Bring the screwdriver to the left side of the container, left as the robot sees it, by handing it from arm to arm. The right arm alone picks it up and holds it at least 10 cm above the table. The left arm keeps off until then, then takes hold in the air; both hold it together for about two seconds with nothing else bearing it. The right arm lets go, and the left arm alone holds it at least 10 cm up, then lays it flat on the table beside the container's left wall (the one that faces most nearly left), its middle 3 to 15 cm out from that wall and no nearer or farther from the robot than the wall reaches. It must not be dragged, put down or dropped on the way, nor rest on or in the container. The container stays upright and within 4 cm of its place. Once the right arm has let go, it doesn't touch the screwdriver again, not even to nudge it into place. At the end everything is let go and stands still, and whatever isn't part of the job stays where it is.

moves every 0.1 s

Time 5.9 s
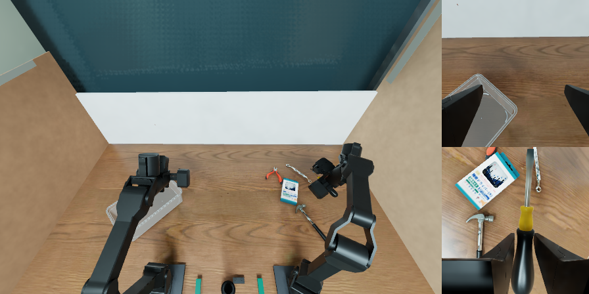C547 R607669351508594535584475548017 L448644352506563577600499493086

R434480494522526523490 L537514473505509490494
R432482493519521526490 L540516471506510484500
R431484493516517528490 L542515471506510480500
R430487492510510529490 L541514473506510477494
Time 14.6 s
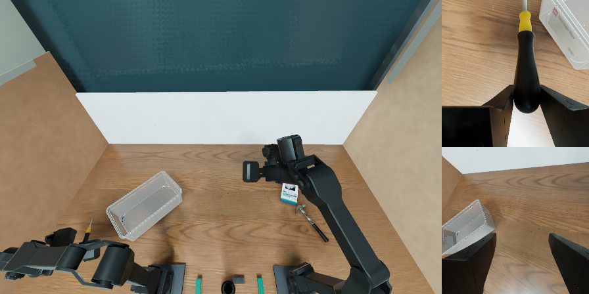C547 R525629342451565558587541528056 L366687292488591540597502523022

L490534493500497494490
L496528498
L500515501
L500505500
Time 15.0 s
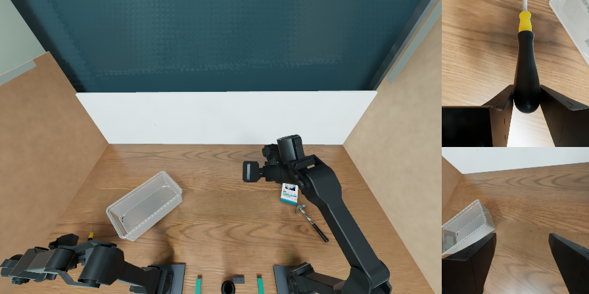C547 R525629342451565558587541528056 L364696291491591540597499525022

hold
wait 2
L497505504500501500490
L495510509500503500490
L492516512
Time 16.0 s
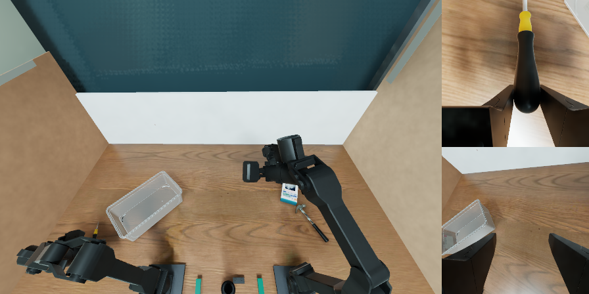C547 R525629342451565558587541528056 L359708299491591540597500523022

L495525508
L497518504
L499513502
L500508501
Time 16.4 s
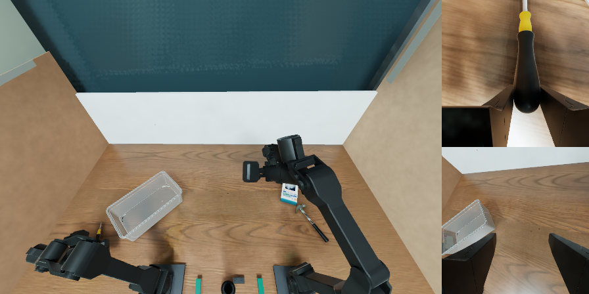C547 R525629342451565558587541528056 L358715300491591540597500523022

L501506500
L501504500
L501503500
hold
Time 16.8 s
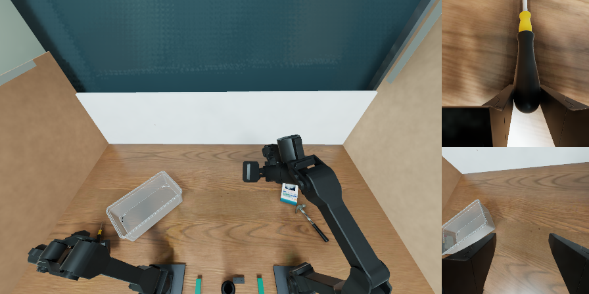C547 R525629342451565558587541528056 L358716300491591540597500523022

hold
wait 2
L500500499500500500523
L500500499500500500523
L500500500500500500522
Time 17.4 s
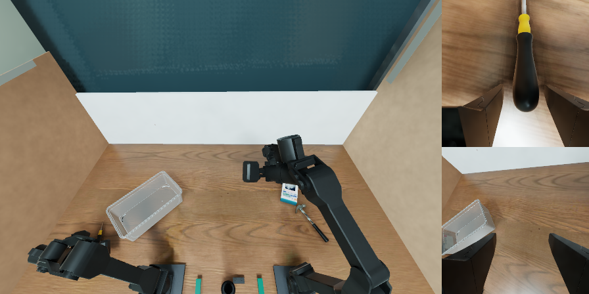C547 R525629342451565558587541528056 L358716300491591540597500523042

hold
hold
hold
L500490499
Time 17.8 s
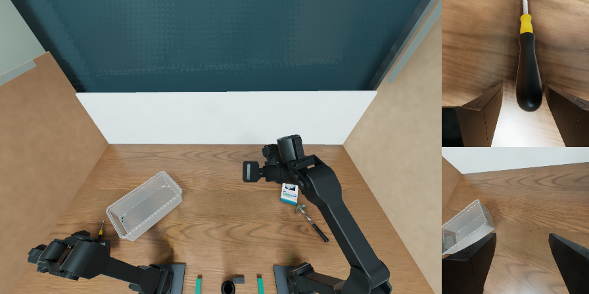C547 R525629342451565558587541528056 L358716300491591540597500523044

L500481499
L500469497499499501500
L501461494499499503500
L502458492498498505500
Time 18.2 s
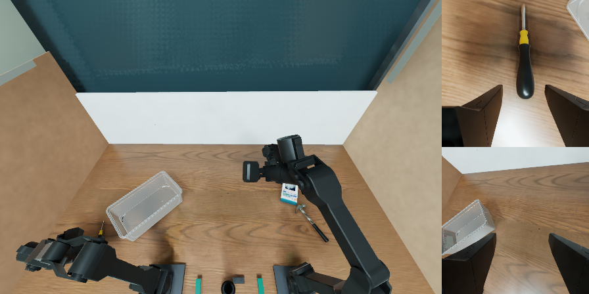C547 R525629342451565558587541528056 L358703299488591539597502524044

L503459490498498506500
L502466491498498504500
L502472492499498502500
L502486496
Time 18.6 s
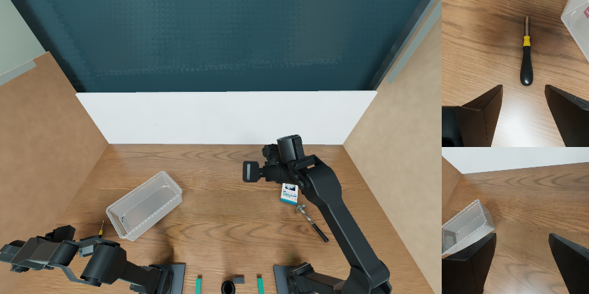C547 R525629342451565558587541528056 L359690295483591536596508527044

L500495499
hold
hold
hold
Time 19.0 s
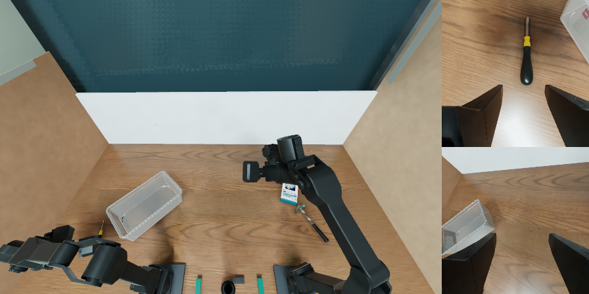C547 R525629342451565558587541528056 L359690295482591536596508527044

hold
hold
hold
hold
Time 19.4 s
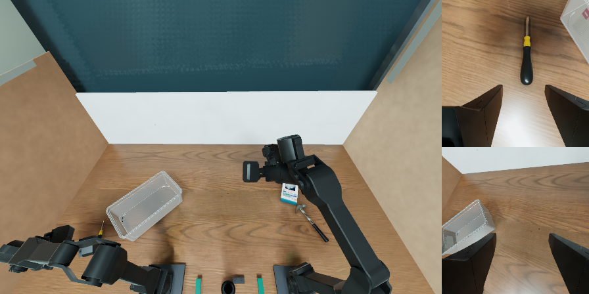C547 R525629342451565558587541528056 L359690295482591536596508527044

hold
hold
hold
hold
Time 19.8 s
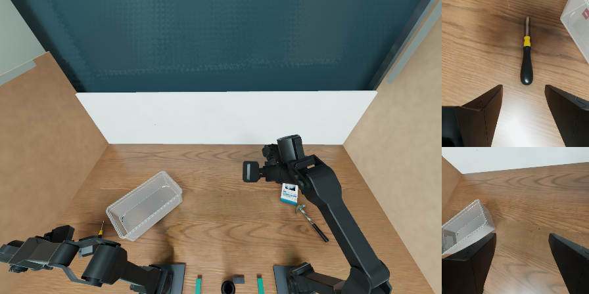C547 R525629342451565558587541528056 L359690295482591536596508527044

done
